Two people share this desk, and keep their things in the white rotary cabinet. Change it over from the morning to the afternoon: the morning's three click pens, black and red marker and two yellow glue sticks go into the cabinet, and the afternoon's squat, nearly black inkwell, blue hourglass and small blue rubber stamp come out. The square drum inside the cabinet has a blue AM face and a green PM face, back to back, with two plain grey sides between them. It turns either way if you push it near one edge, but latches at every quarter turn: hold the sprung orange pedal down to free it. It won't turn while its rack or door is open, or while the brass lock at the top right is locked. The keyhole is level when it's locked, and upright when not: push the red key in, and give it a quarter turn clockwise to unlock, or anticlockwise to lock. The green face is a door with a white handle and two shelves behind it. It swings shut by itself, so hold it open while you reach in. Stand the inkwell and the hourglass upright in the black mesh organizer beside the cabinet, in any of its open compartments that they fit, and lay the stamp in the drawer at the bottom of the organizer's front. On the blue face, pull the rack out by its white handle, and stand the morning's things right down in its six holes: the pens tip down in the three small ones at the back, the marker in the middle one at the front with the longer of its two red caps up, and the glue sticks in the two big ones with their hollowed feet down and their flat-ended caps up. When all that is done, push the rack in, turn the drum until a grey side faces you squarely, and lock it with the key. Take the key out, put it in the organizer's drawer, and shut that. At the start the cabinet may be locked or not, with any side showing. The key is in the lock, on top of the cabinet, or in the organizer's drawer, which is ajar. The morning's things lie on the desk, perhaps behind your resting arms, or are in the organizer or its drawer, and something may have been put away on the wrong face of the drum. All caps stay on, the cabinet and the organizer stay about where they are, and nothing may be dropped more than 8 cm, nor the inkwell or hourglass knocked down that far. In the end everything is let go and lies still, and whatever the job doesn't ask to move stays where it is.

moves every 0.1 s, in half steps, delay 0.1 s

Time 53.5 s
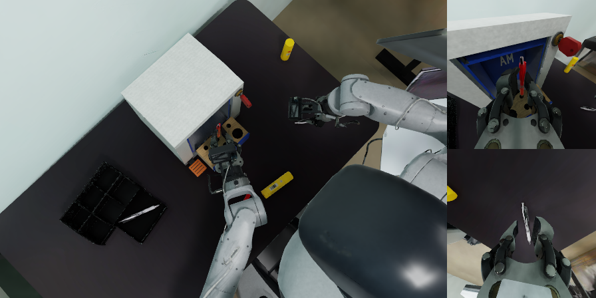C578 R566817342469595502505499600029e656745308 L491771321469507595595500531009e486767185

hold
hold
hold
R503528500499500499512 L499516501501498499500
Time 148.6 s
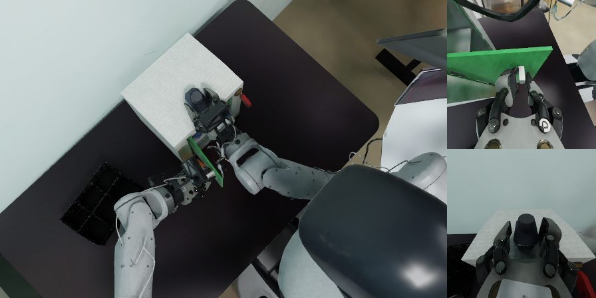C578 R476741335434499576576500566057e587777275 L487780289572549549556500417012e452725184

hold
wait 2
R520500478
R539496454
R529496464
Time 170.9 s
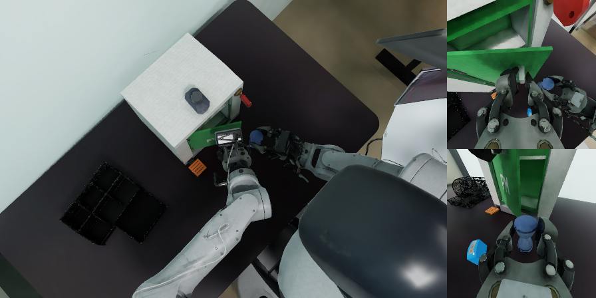C578 R519807323406506534535500594043e645768276 L499780320478549584597502524012e463740207

L493504539500458494500e650642515
L492504538500456494500e649608527
L492504532500462494500e628570530
L498502524502474493500
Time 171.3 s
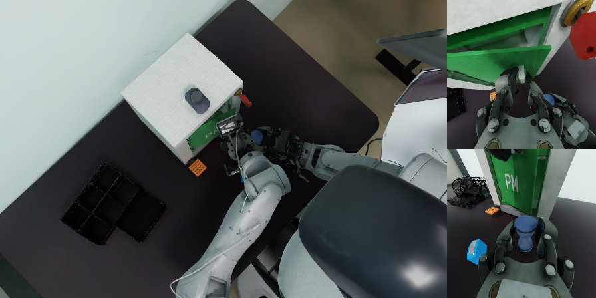C578 R519807323406506534535500594043e645768276 L496780328456549575587503549012e485761211

L503502511500488494500
L501502510500492497500
L498502510499490499500e553516510
L500502511499488499500e562516513
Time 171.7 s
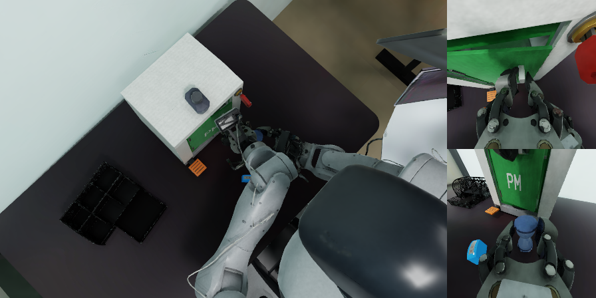C578 R519807323406506534535500594043e645768276 L495780330448549570581501559012e496765215

L500502511500488497500
L500502511500488497500
L500502511499490499500e551504516
L501502507e541506505
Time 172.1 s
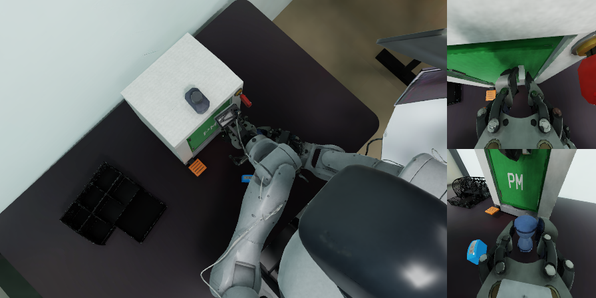C578 R519807323406506534535500594043e645768276 L493780333442549565575501566012e504766218

L507502502
L506500500
L506500500
L506502500
L506502500
L506502500
L506502500
L506502500
L506502500
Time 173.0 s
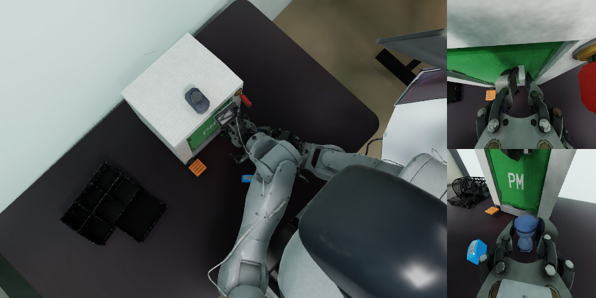C578 R519807323406506534535500594043e645768276 L493780333441549564574501568012e508767219

L506502500
L506500500
L504500502
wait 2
L503500500500500500518
L503500500500500500518
L500500500500500500513
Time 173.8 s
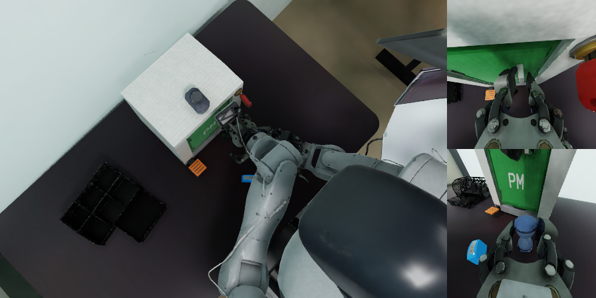C578 R519807323406506534535500594043e645768276 L494780333441550564574501567021e509767219

hold
L496500498
L496500498
L496500498
R500508500 L513498476
R501516499 L532498456
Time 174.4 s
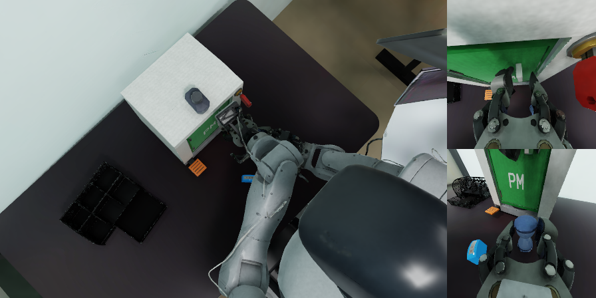C578 R519807323406505534534500594043e644769276 L495780333442550564574501567029e509767218

R500524497 L522470462506506503500e534524457
R497522497 L496444476511510506500e532522458
R497516497 L474432484513506505500
R497512500 L468432489511508506500
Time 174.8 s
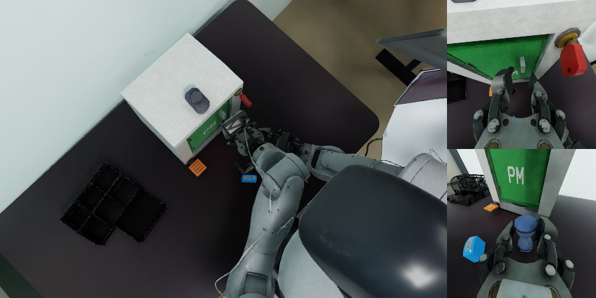C578 R519811323406506535535500594043e644769276 L498773327443545569577500563029e513771212

R496510498 L469438493510508507500e502506484
R496506498 L469436493510506507500e509506486
R497504497 L472438491511506503500
R499504499 L472438494511508506500
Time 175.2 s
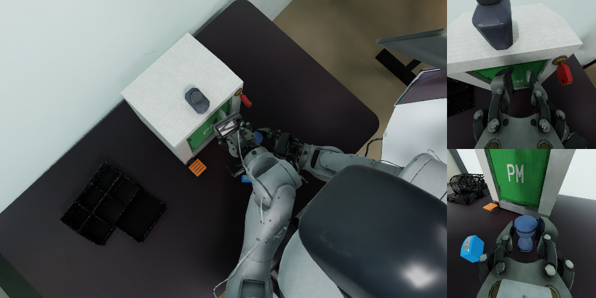C578 R519812323406505535535500594043e643770276 L493762326446539574581500559029e512772209

R499504499 L469436493511508509500
R499504499 L469434493510508507500
R499504499 L469438493511506506500
R499504499 L479460495507502504500
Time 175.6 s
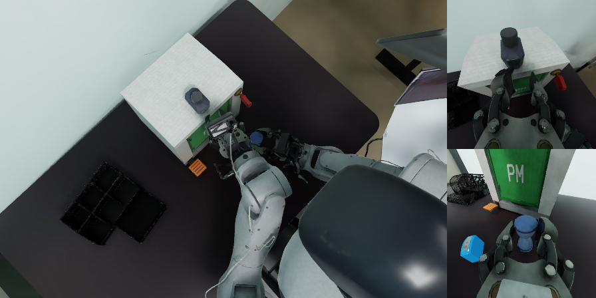C578 R519812323406505535535500594043e643770276 L488749325450531581585500553029e507771208

R499504499 L483470497504504504500
R500504497 L486468497506504503500
R500504497 L482466495507502504500e496500498
R500504497 L490478498
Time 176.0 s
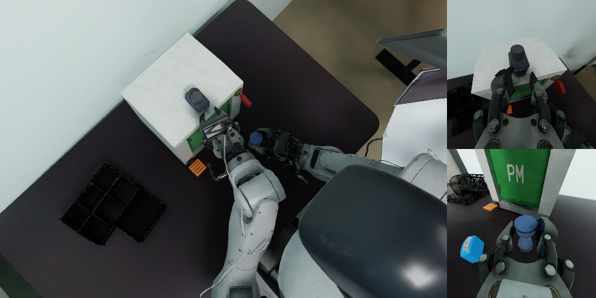C578 R519812323406505535535500594043e643770276 L485742324452527583586500550029e504771208

L490486498
R501504499 L493484498503502500500
L492480497
L490480498503502503500
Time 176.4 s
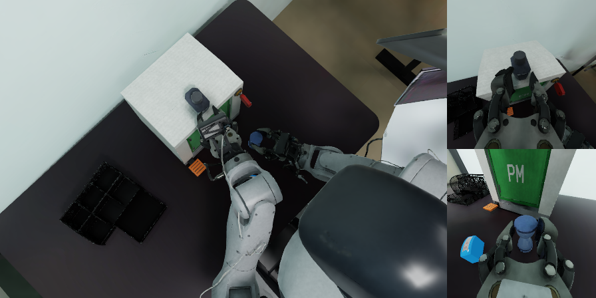C578 R519812323406505535535500594043e642770276 L484739324453525584587500549029e503770208

L490482498
L489482497503502503500
L492486497
L493492498
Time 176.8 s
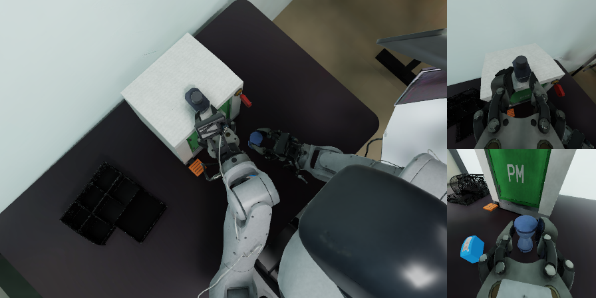C578 R519812323406505535535500594043e642770276 L483737324454524586588500547029e502770208

L497494500
L497496500
L497496500
L497496500
L497496500
L497498500
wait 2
R500502500497500500514 L499498499501500501513
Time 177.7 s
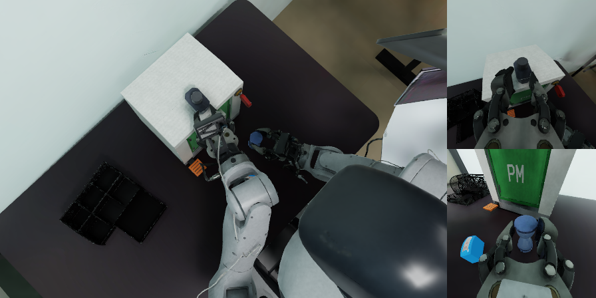C578 R519812323406505535535500594043e642770276 L482736324454523586588500547029e502770208

R500502500497500500512 L499498499501500501513
R500498500500500500508 L499500499500500500508
R499490501
R499490501
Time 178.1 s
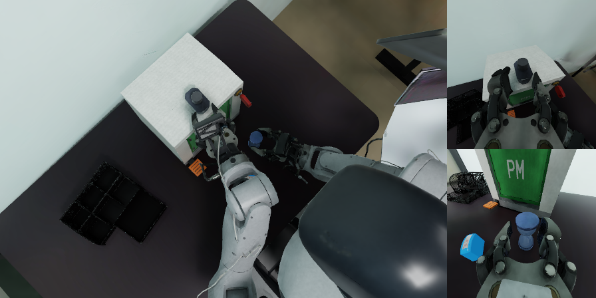C578 R519814323406507534534501594054e643770276 L482736324454522586588501547041e501770208

R497490503
R497488503
R524484494 L488500528
R551482484 L476498553501498499500
R543486490 L479496542
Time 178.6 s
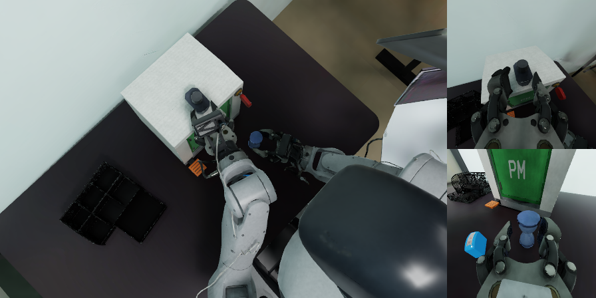C578 R522813321406507534534501594054e644769275 L480736327454522586588500547041e501769209

R534474504 L486496529
R541462514501504501500 L486498529
R500500500500500500500 L500500500
R500500500 L500500500
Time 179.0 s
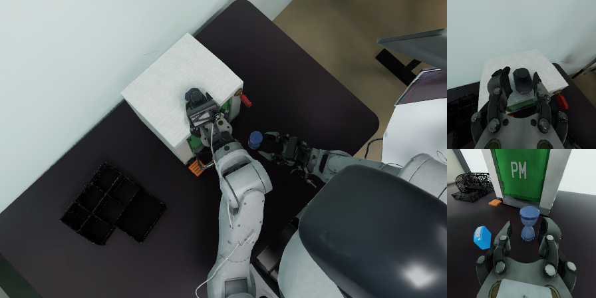C578 R525813319406507534534502594054e648766274 L478735330453522586588500548041e501768213

hold
hold
R498494504
R498494504
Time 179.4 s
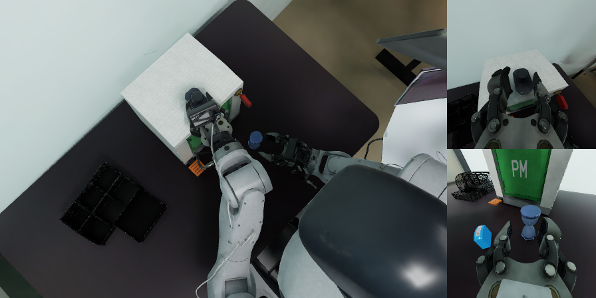C578 R525813319406507534534501594054e648766274 L478735330453522586588500548041e501768213

R500496503 L498500504
R500496503 L497500508
R498496504 L495500513
R500496503 L497498514
R507480504 L497496514
R517462506 L497496514
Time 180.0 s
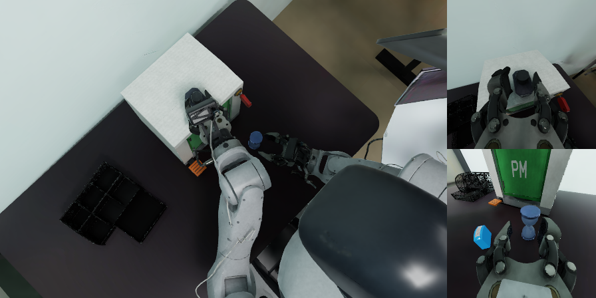C578 R525813319406507534534501594054e648766274 L478736332453522585588500548041e501767214

R517446515 L497496508
R515440522 L498498504
R513438537500502500500
R511442547501504499500
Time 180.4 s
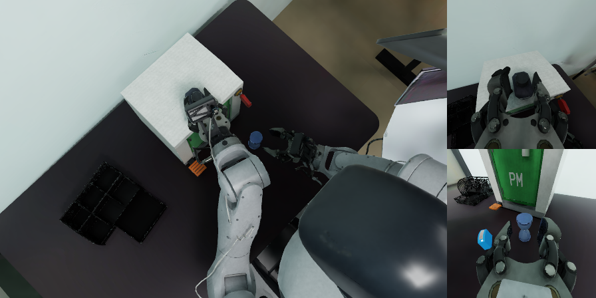C578 R529805322407508535535502594054e653762275 L477735333453522585588500548041e501767215

R506450541503504500500
R506460536503506500500
R506466533501506499500
R505470528501506499500
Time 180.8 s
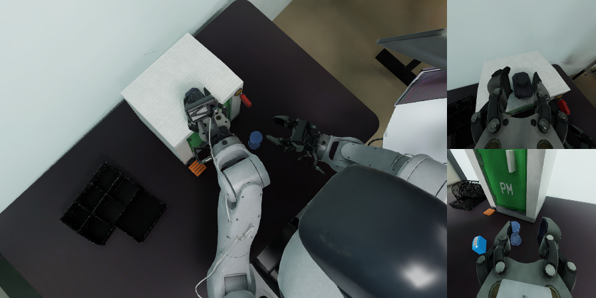C578 R531798330408510538538502592054e656759277 L477735334453522585588500548041e501767215

R502476520
R501480516
R502480517501502501500
R501480516
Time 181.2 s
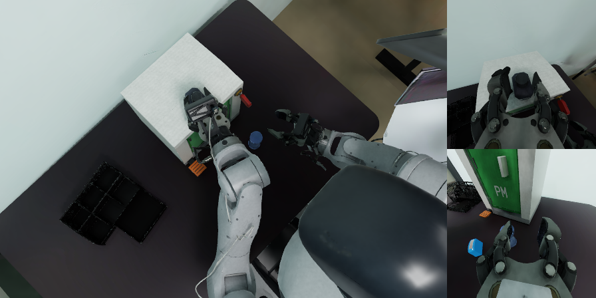C578 R532795334409511541541501591054e657759278 L477735334453522585588500548041e501767215

R501480513503504500500
R501482513
R500480511
R500484511
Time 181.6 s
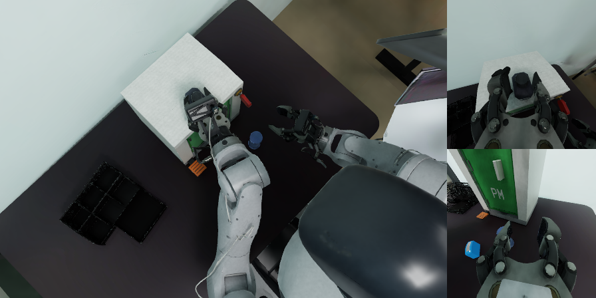C578 R532793336410511543543500590054e657758278 L477735334453522585588500548041e501767215

R500484506
R497488503
R497488500
R497490500
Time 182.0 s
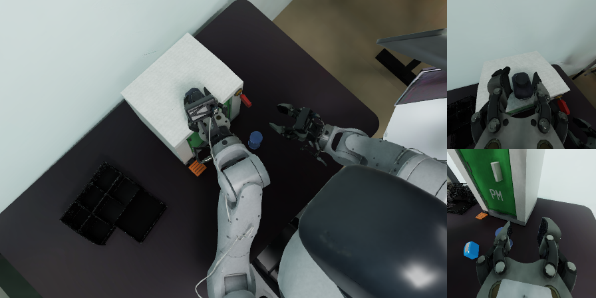C578 R533793337410511543543500590054e657758279 L477735334453522585588500548041e501767215

R497490500
R497490500
R497490500
R499490501
R499490501
R499494501
R499496501
R499496501
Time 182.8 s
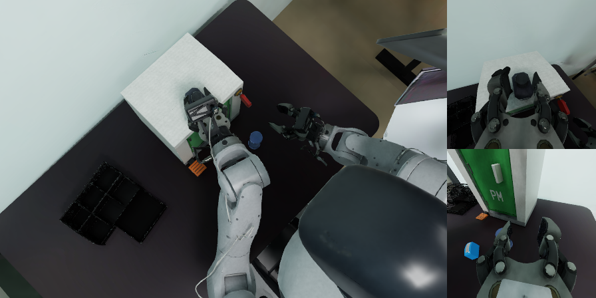C578 R533792337410511543543500590054e657758279 L477735334453522585588500548041e501767215

R500496500
R500496500
R499496501
R499496501
R500496500
R500496500
R499496501
R499496501
R500496500 L500500500499500501460
R500496500 L500500500499500501460
R499496501 L501502501499500499472
R499496501 L501504501499500499473
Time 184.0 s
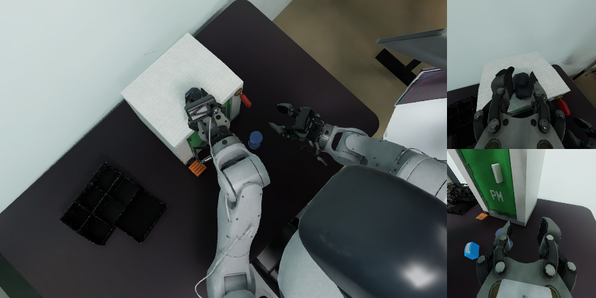C578 R532792337410511543543500590054e657758279 L477735334453522585588500548027e501767216

R500496500 L501504499499500499473
R500496500 L501504499500500500473
R499496501 L499484496
R499496501 L496464493
R500496500 L478468471
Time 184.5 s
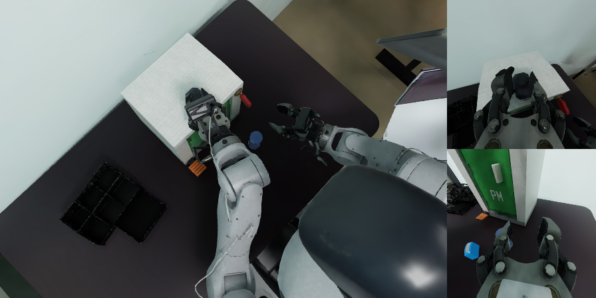C578 R532792337410511543543500590054e657758279 L477734333453523585588500548027e500766216

R500496500 L463482449503496500490
R499496501 L456504442500494500490
R499496501 L459506442500496500490
R500496500 L456506439500496500490
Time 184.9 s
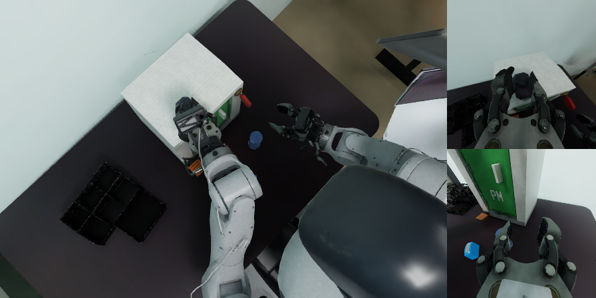C578 R533792337410511543543500590054e657758279 L470731325452523585587500550027e497767211

R500496500 L452508438500494500490
R499496501 L469506458
R499496501 L470504460500496500490
R499496501 L465504448501496501490
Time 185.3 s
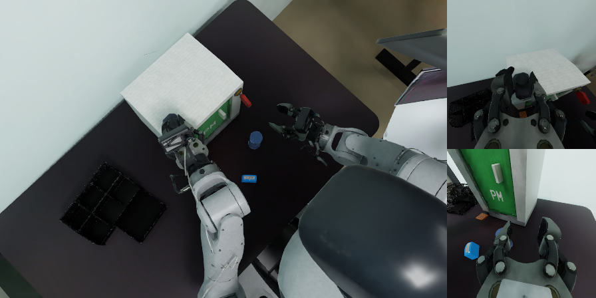C578 R533792337410511543543500590054e657758279 L463733315450523583585500552027e495769202

R500496500 L454506436501494501490
R500496500 L470506457
R499496501 L470508460499496501490
R499496501 L463512449499496501490
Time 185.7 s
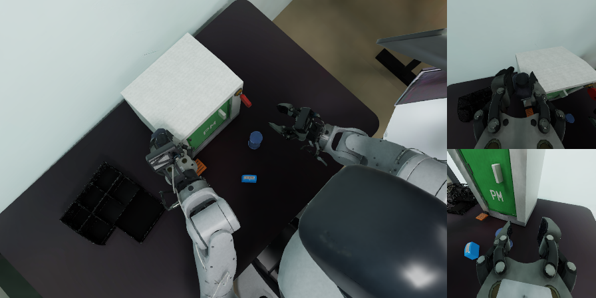C578 R533792337410511543543500590054e657758279 L456734306448523582584500554027e495771193

L455516438501494501490e514508442
L461528444e524508438
L465544448500494500490
L466550452497494500490
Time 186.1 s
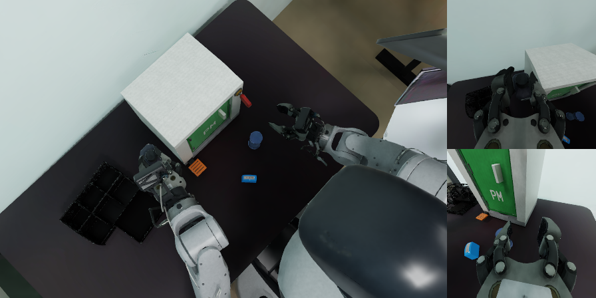C578 R532792337410511542543500590054e657758279 L448738295445522581583500556027e498772183

L471554458499494499490
L473558460
L474566461497496500490
L481544471
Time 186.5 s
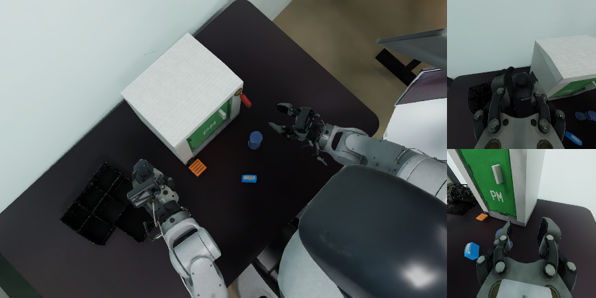C578 R532792337410510543543500590054e657758279 L443749287443522579581499559027e503772172

L482542473497496500490
L478548468500496500490
L474566461499494499490
L482544473
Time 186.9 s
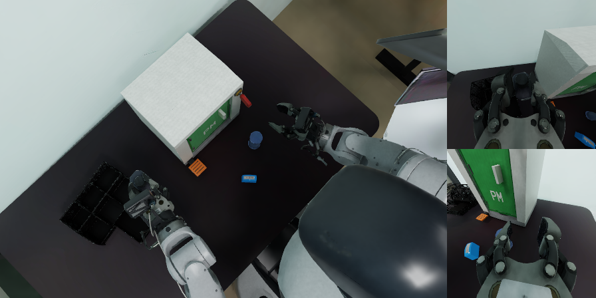C578 R532792337410510543543500590054e657758279 L438758282441522577579499561027e507771165

L484544474
L478548468500496503490
L473566460497494500490
L484544474
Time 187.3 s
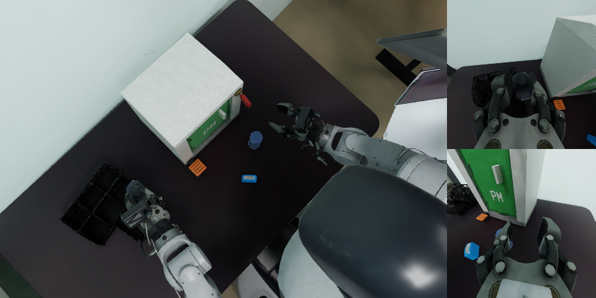C578 R532792337410510543543500590054e657758279 L434768276439522576578500563027e510770160

L481542474497496500490
L478548468
L474564461499496499490
L482542473
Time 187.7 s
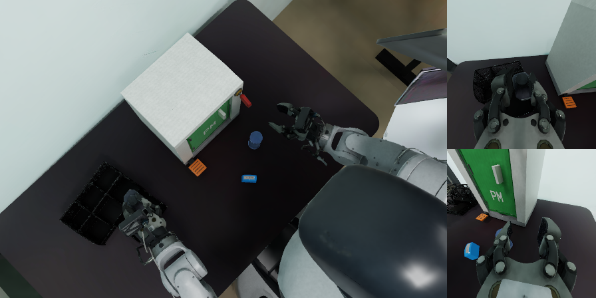C578 R532792337410510543543500590054e657758279 L430777270437522575576500564027e513768156

L484540474500496500490
L480548470
L476562463497496500490
L481542474
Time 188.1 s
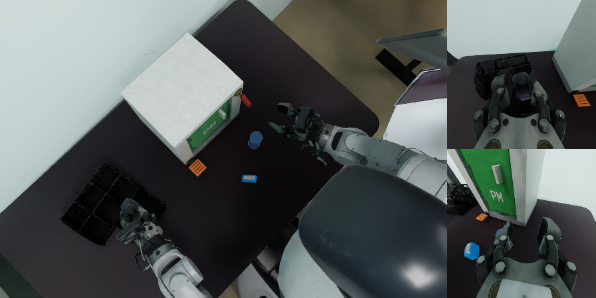C578 R532792337410510543543500590054e657758279 L426787265436522573575499566027e514768155

L486530480500496500490
L485528481e508502503
L488532481
L491522484
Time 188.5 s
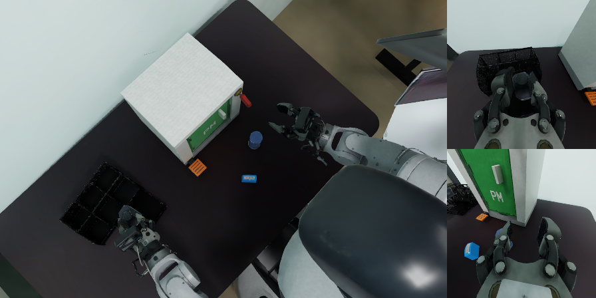C578 R532792337410510543543500590054e657758279 L423794261434522572574499568027e515768154

L492516488499498501490
L493514490
L495512491
L493510493
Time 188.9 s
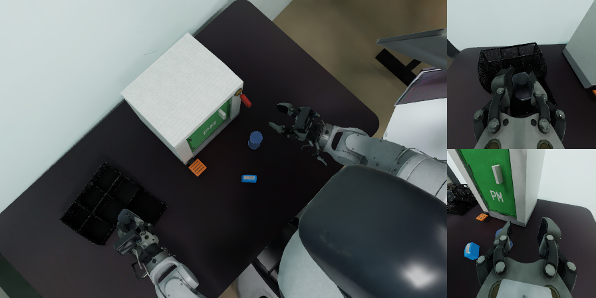C578 R532792337410510543543500590054e657758279 L422797258433522571573500568027e516768155

L493510493
L493508493500498500490
L494504494
L497500497
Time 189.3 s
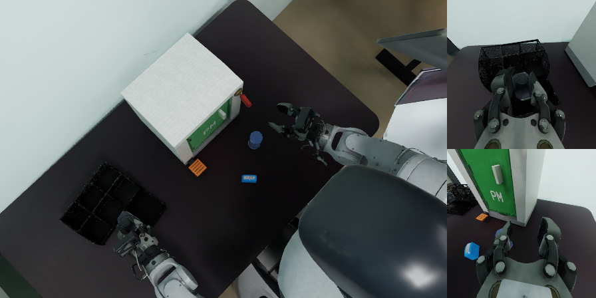C578 R532792337410510543543500590054e657758279 L421800257433523571573500569027e515768155

hold
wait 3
L480502514
L460506527
L454508536
